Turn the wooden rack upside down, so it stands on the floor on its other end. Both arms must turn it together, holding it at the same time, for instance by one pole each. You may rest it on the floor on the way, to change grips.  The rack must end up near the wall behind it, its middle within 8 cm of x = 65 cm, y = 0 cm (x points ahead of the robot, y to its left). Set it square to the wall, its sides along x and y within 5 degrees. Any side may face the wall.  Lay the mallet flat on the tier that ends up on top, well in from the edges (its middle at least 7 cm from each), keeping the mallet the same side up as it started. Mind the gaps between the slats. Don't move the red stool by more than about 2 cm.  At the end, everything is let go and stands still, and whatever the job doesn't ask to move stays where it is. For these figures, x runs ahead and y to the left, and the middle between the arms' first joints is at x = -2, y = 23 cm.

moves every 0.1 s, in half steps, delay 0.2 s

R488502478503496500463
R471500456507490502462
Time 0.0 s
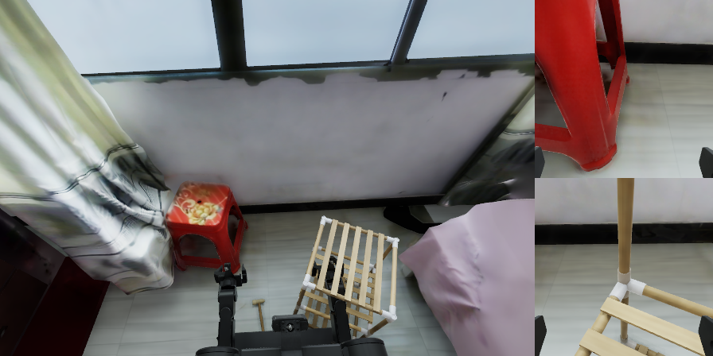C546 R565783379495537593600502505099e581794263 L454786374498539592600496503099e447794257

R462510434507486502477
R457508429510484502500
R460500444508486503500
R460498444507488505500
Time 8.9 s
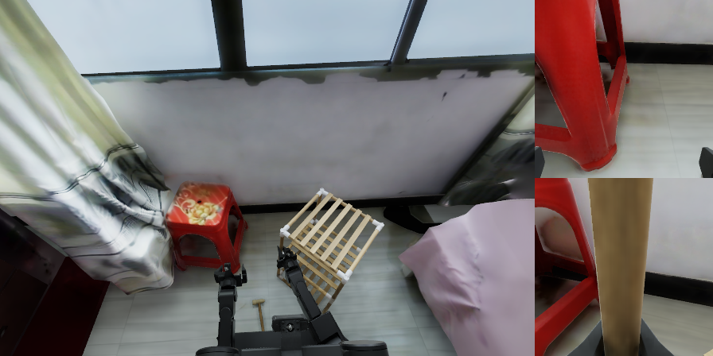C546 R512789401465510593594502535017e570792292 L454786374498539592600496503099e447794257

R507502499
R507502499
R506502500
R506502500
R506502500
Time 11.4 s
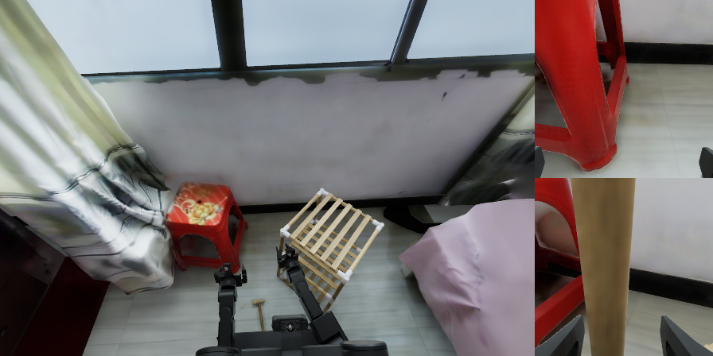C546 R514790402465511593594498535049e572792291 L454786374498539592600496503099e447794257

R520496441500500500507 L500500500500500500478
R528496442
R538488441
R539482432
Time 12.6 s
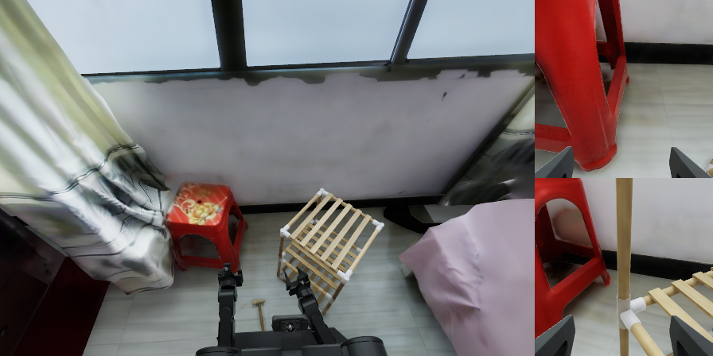C546 R525786367465511593594502535062e584793259 L454786374498539592600496503061e447794257

R533484432506500489500 L524506497498500489500
R525478453511502479500 L550512492497500476500
R521476473514502468500 L571518489497500464500
R509472489514502468500 L586528484496502460500
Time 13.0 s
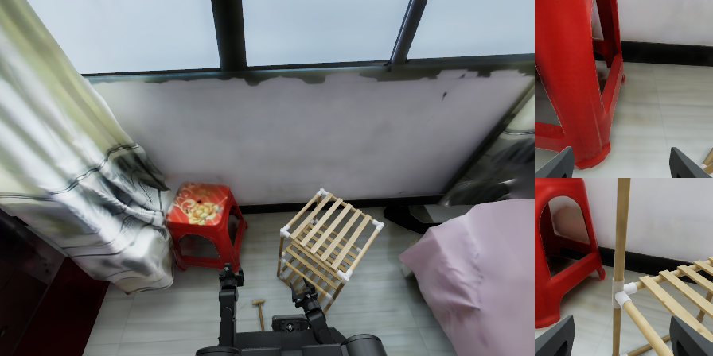C546 R531784354467510594594493534062e590789247 L457786374500539592599491504061e450794257

R509470498513502467500 L584532480495502462500e538502479
R501478499508500482500 L552526485494502478500e503500489
R506474500511500479500 L557528486495506483500
R507470502513502469500 L560530486497502473500
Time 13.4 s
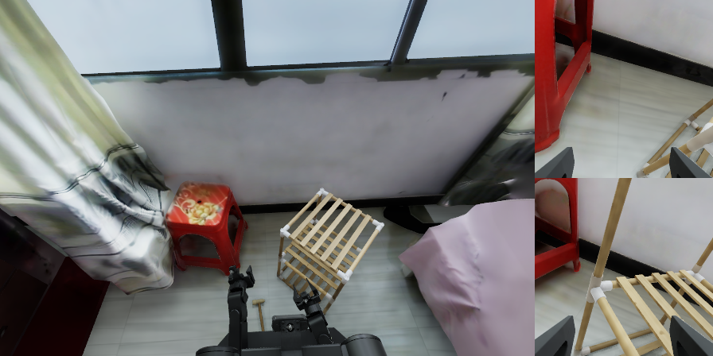C546 R533781352472510596591471530062e593788245 L470789372510538592594466505061e460795255

R504470502509500481500 L553532484494502478500e511500485
R504468502509500481500 L563534483495502477500e505498487
R510466502510502469500 L567530485498504474500
R507468502508500479500 L546536482494504484500
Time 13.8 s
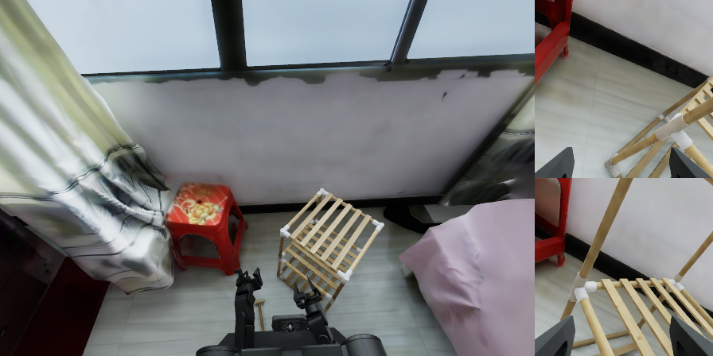C546 R535778352476510597586455526062e594788247 L480791371516536592587451504061e463795253

R507462502511500479500 L555536483492502480500e505498487
R508464500510504469500 L569530483499502472500e505498490
R506468500508502479500 L559530484496506484500
R506462500508500479500 L549542480492504483500
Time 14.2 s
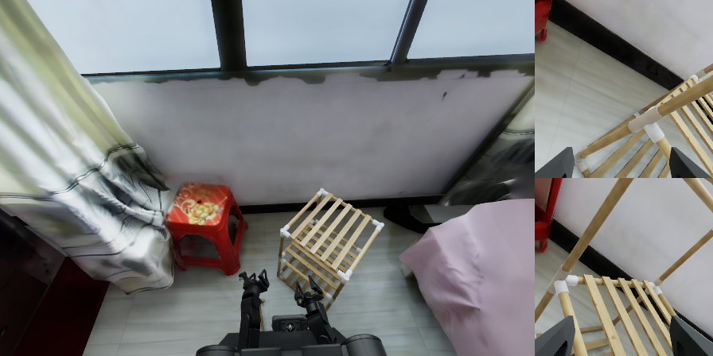C546 R537774353481511598577440522062e595788249 L490794369521532592578438503061e464795251

R510462499509502468500 L565532482497502473500e506498492
R508460500511500479500 L556532481494502478500e493500498
R507460502509502481500 L560534480494506484500
R510462499507504469500 L556536481495504477500
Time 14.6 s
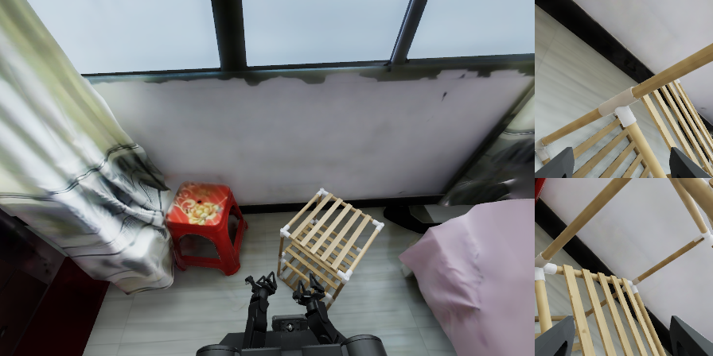C546 R538768353485511598566427518062e597788253 L500798367527528592568426502061e465795250

R507460502509500481500 L542538481494504484500e492500497
R508456503511502479500 L553538481492502480500e493500501
R511462501509506468500 L565530482497506476500
R510446502512504465500 L566544480494506476500
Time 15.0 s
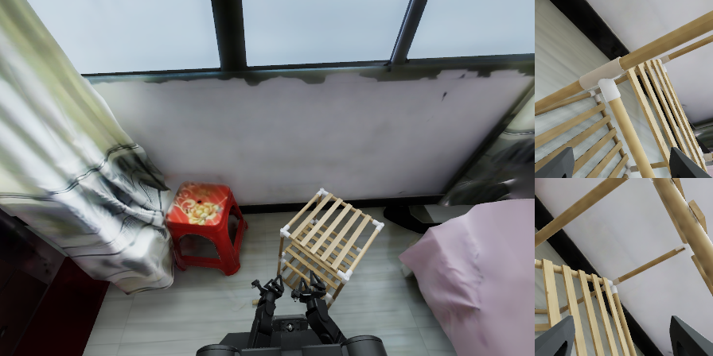C546 R540764353490511599554417514062e599788258 L509802365532524592556417503061e466795249

R511442503512506465500 L569542481490504471500
R510440505513506467500 L577540478489504467500e512500510
R507446505513504469500e519488569 L573536479489502470500e499502517
R507460502509502481500e522486551 L552532483492508488500
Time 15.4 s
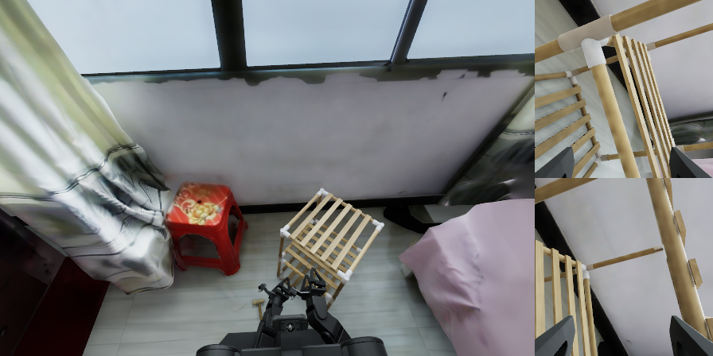C546 R542757354498509600532406510062e600788267 L520806363538518591538407503061e468795250

R504468502508502482500 L530524494495504488500
R504474502507504480500 L527516497498502486500
R503468503508502482500 L530520497494500487500e485504528
R504470502508502485500 L531514499494500487500e481504533
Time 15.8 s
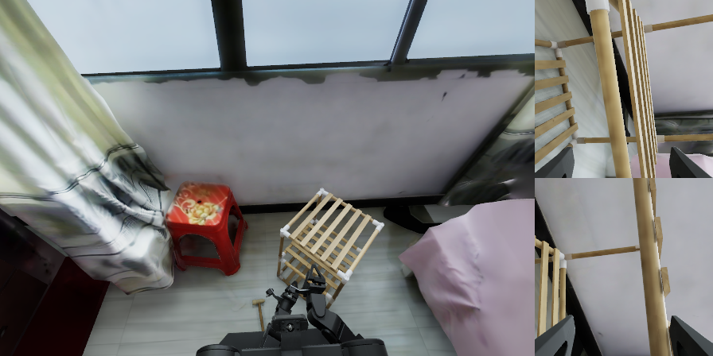C546 R543752355503507600517402506062e602787276 L529811360542516589525403506061e469795252

R503478500507502493500 L526502498503508497500
R503482500505502493500 L506516497497502497500
R503484500505502490500e513488529 L506520497496500496500
R501476501507500493500e514486533 L510516496495500494500e478502523
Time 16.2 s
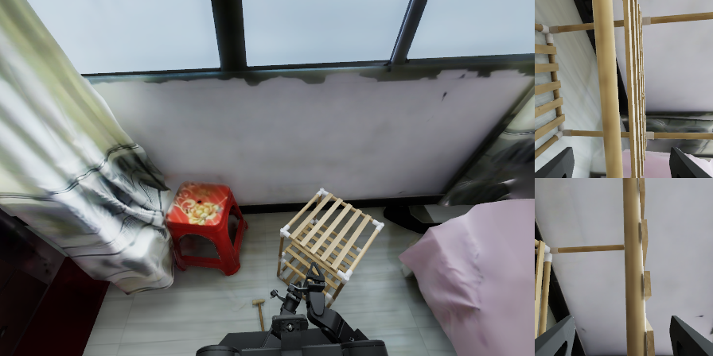C546 R543749356505504600508400504062e602786281 L535811359543514589516402508061e468795256

R501480501506500489500 L514514498495500491500e477502529
R503486500503502489500 L519508497501508499500
R501484499505500493500 L507516499497502497500
R501486499 L504512499
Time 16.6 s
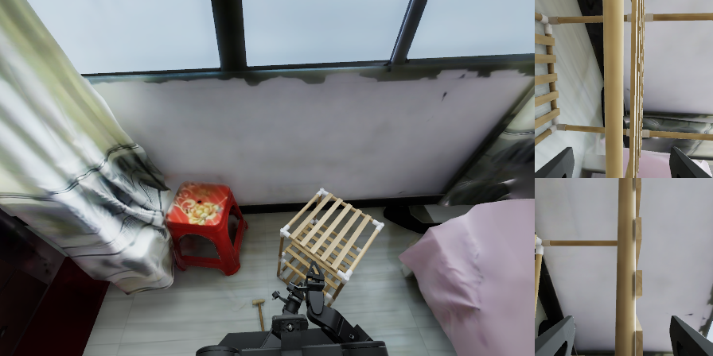C546 R544747357507503600503400502062e602785285 L537813359544514589510401510061e466795258

R501490499 L504508499e488500514
R501492499 L503504500e488500514
R501492499
R501492499 L496508501
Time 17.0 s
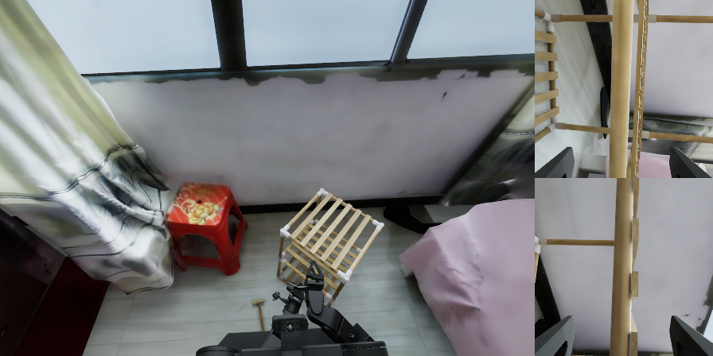C546 R544746357507502600502400502062e602785286 L538814359544513589508401511061e466795259

R503492497 L496506501
R504496499 L496506501
hold
hold
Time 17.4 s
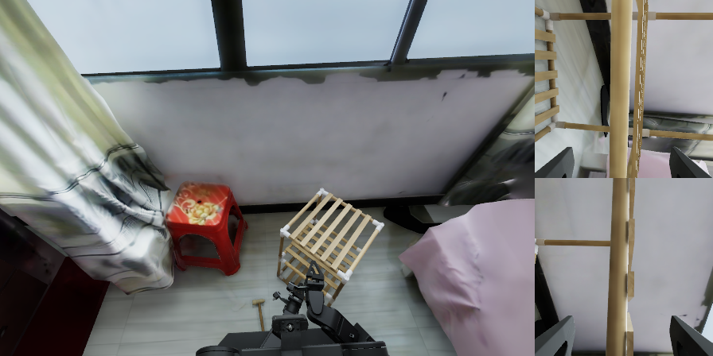C546 R544745357507501600501400501062e602784287 L538814359544514589509401511061e465795260

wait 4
R503500527 L513504523
R506502551 L525508545
R508506544 L525502539
R513514545497504497491 L531494534499498496492e513496550
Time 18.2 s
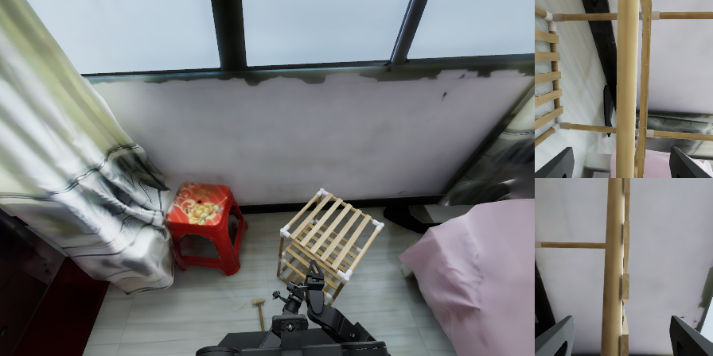C546 R543744358505499600501400499062e603784288 L538816361545515588511401511061e465795263

R508514544496502498491 L531498531499498496492e510494553
R512512549497504497500 L531498534
R509508540 L521502529
R509514524494504500500 L521504511
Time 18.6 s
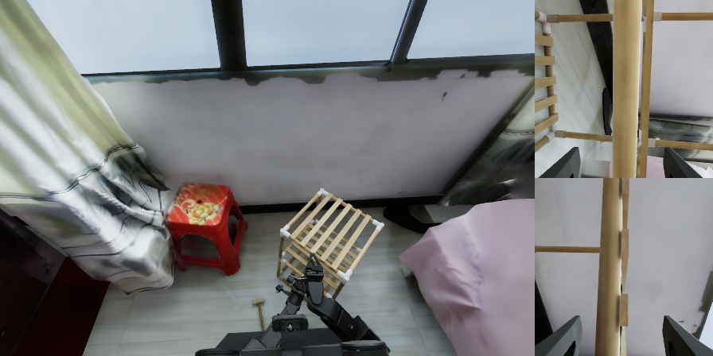C546 R544743366505498600500400498052e604782292 L542816369544514588510401511053e466795273

R509512524494504500494 L524496511499500496493e507494529
R506510524497502500494e508490515 L522490515500500494493e501494534
R506508524e506490516 L522488515
R507512523 L509500513
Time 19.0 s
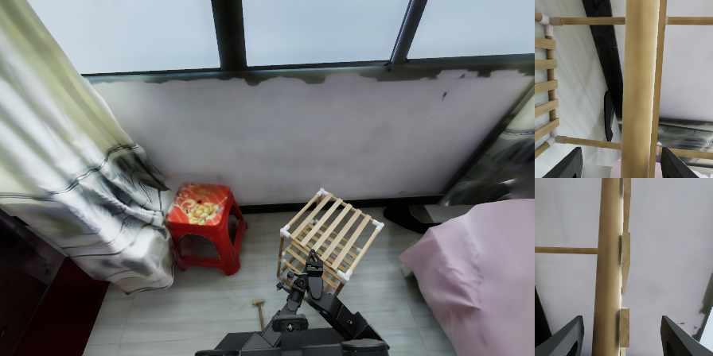C546 R544744370506498600500400498048e604781294 L544818372544515589509401512048e467794278

R503514521 L511506509
R502512523 L514500512e501492531
R502510520 L515494511e499492531
R502510514496502501494 L517488504504504502494
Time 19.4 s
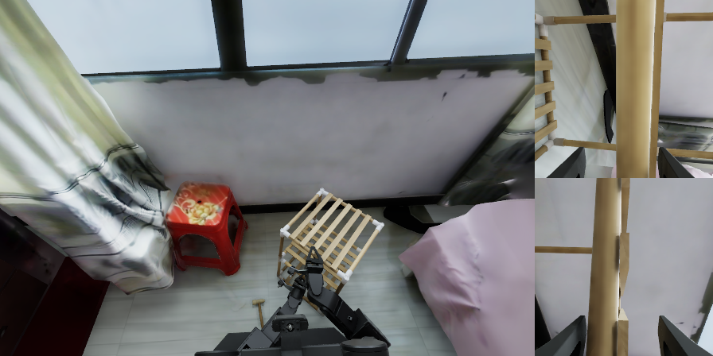C546 R545743373506498600499400498046e605780297 L545818375544515589510401512046e467793283

R501512507496502501494 L500502500500500500494
R501510507 L499506496
R501510507 L499504496
R501512507 L500504497
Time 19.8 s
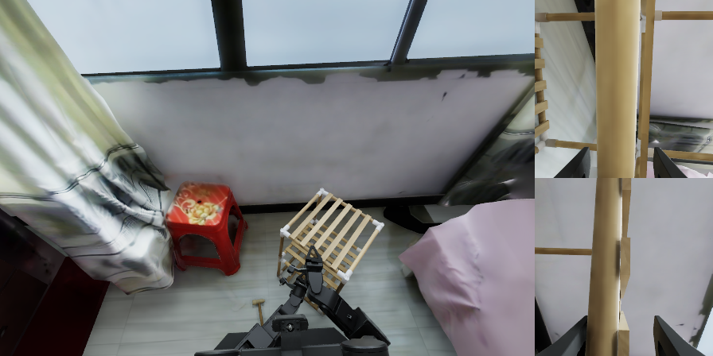C546 R545744374506498600499400498040e605779298 L547817376545513588509401510040e467792286

R501508504
R501504501499500501460 L500502497499500501460
R501502501499500501460 L500502497499500501460
R500498500500500503476 L501496499501500499476
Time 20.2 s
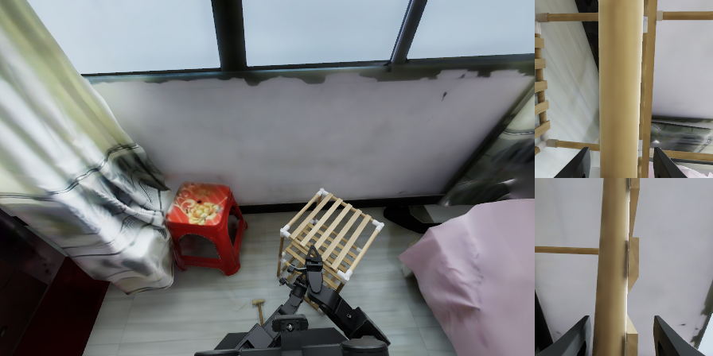C546 R545745375507500600499400500032e605779298 L547817376545514588509401510032e467792286

R500498500501500501478 L501498499501500499484
R500498500501500501478 L501500499500500500484
R501498499501500501478 L501500499500500500484
hold
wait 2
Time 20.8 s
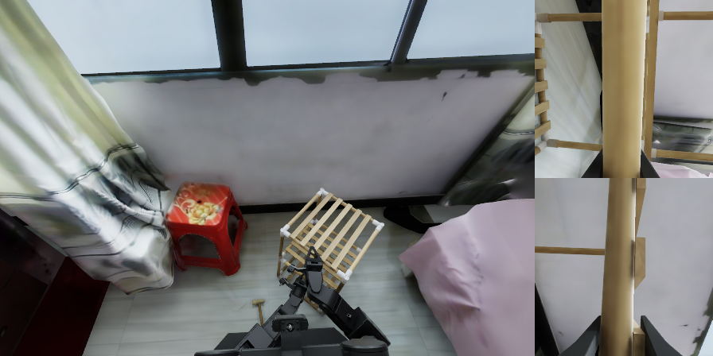C546 R545745375506500600499400500023e605780297 L547817376545514588509401511017e467792286

hold
R500492500 L501494499
R500486500 L501486499
R500480500 L500476500
R500470500 L501468499
R497460497 L501462499e481498512
R497452497 L500454500e479496516
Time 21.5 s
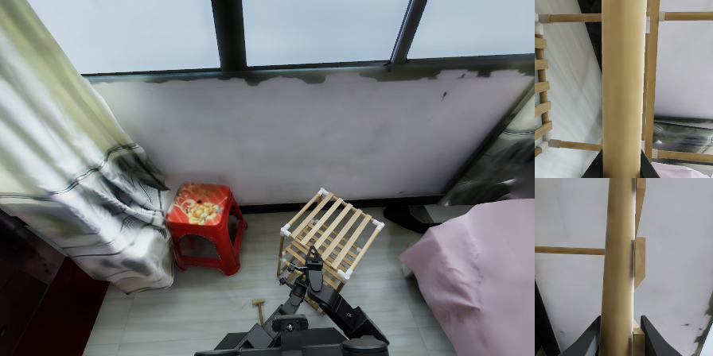C546 R546745376507501600500400501023e604780298 L547816376545516588511401512017e466792286

R500444503504500502490 L500448508
R502438509506500503490 L499440517504502499490
R503434519505502506490 L496438525501504501490
R503436524504504507490 L491436535501504501490
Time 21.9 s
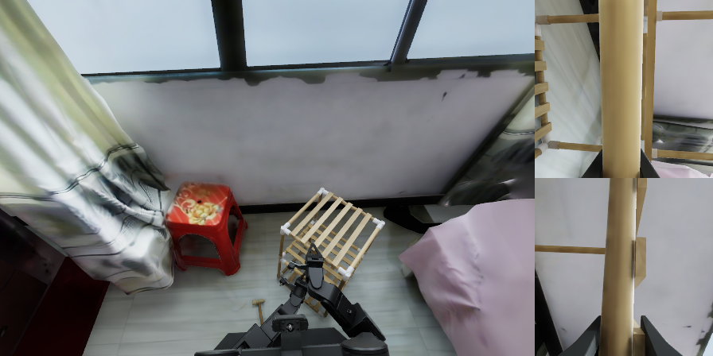C546 R546741377508505600499400505023e601779302 L547813374545518588511402514017e464792287

R503434536505504509490e473478560 L487432545503506503490
R502432538504504510490e472476561 L485434549501506504490e473480557
R504430543504504510490 L485430552501504504490e474476561
R505428544504506513490 L483430553503506506490
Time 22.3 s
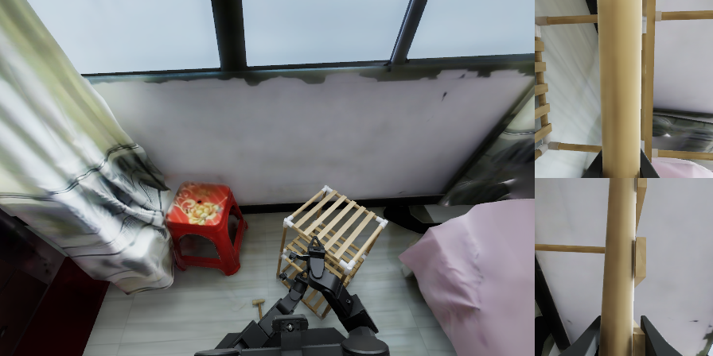C546 R549736383513510599503401510023e597777310 L547807376548525584516403519016e461791291

R509430549501506513490 L485432552500508506490
R510430553499506514490 L483430553497508508490
R511428557501506516490e442468564 L479426557498508510490
R510424559501508516490e435464565 L479422560500508508490
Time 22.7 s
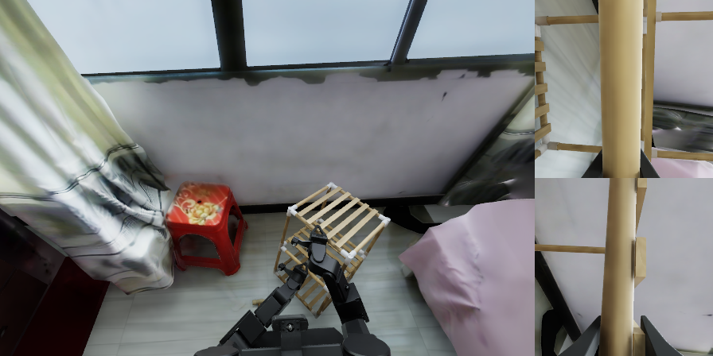C546 R553730393519518597510402516023e590774319 L545801382552533579524406524016e458787300

R500438535504504510490 L482440546501504504490
R507440537502504511490 L487442545500504506490
R515444546498508513490 L488442546495510510490
R511442542502506511490e454464545 L488440549501508507490
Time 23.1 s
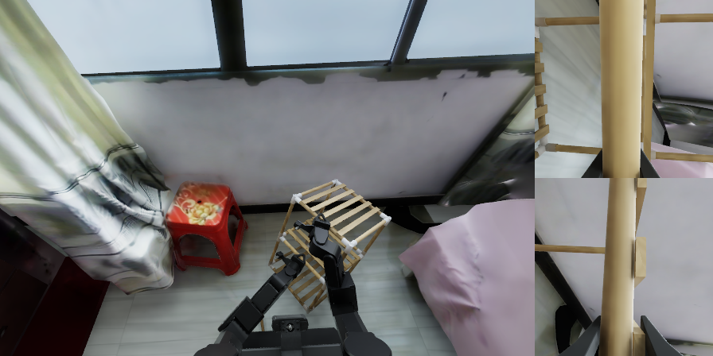C546 R557725404523525594520404521023e581770328 L542793389554542574533410527017e456781311

R506438543504504513490e453460546 L482438554502506509490
R516448547498510518490 L483444553494512514490
R514454542498508513490 L491448546497508508490
R515450540501508513490 L489446550499508511490
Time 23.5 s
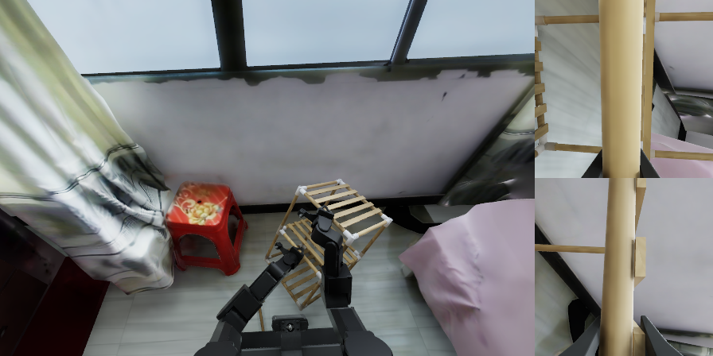C546 R562722412528533590530408525023e575765333 L540788395555551566543415530017e454774320

R523456546499512517490 L486450550494514517490
R517460536501508513490 L489454548498508513490
R518460532502508514490e473462530 L491454546501508513490
R532468536498514518490e470460530 L492458545495516518490
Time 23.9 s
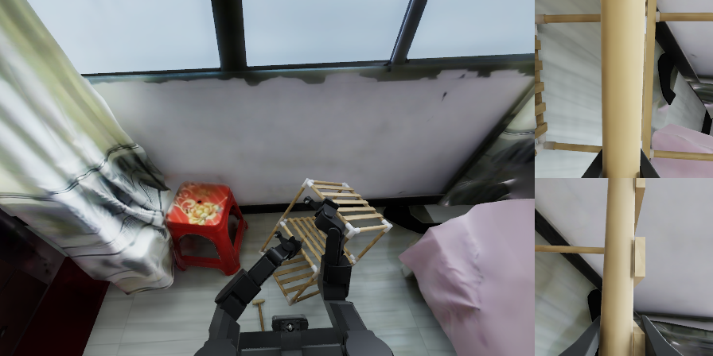C546 R569721421532543585543414527023e572760338 L538783402555561557554422532017e453762332

R543482539494518527490 L488454555495520524490
R542478535499516525490 L486454559497518524490
R538486524500516524490 L486464550496516525490
R542498516500518524490 L489472545497516527490
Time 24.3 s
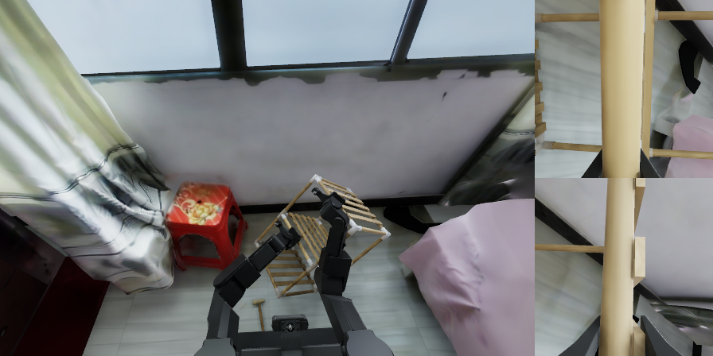C546 R578724427535553577558423526023e568756342 L536779408552572545568432529017e453746342

R545504505500520524490 L495478539497518527490
R548506497502520523490 L501478534500520527490
R546510488503520521490 L503482530502518526490
R540520482503520521490e476508495 L499488525502516526490
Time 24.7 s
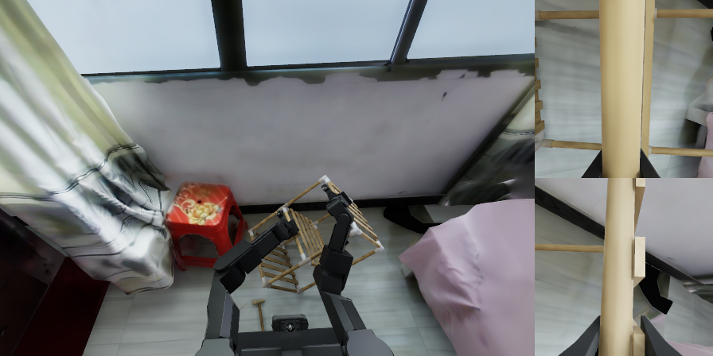C546 R586732429535564569575437521023e567755342 L533777414545583534582447522017e456729350

R530508486505512514490e477504499 L502490517502510520490
R525506480506512513490 L502490514503510519490
R528506472509516516490 L502486514505514520490
R528502472509516513490 L504480516506512519490
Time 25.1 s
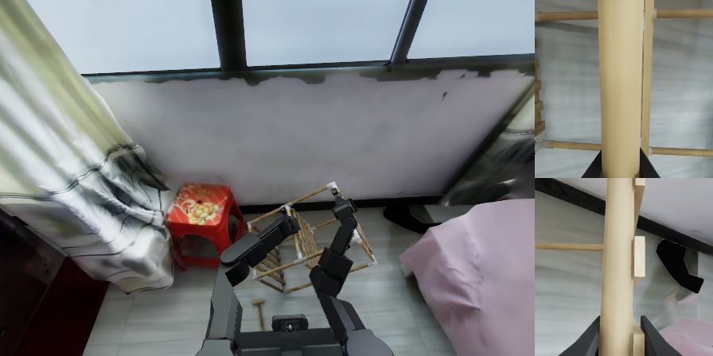C546 R593743426533572562585449514023e563759340 L532780416536590526591460513017e463720352

R527508470509514513490 L504486513506512516490
R526512466509514513490 L504488510505514517490
R526516463511516515490 L502488509506514519490
R522518461511516512490 L503490506508512517490
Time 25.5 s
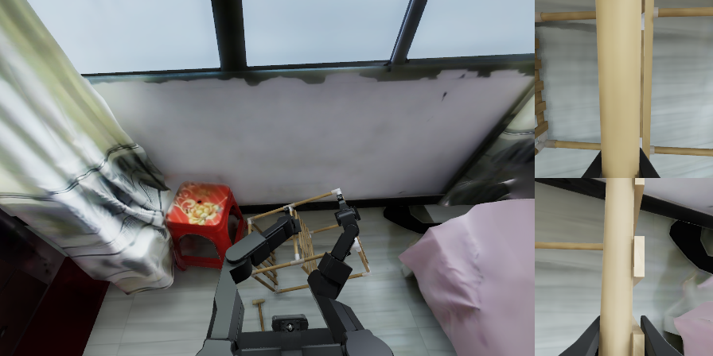C546 R597752420530576558591459506023e561764335 L532782415528593522596471504017e468717353

R520516460511516512490 L504490504508512517490
R520516460511514512490 L507488505508512517490
R516516458511514512490 L510490502508512515490
R513516458512514510490 L507490502509514513490e513494499
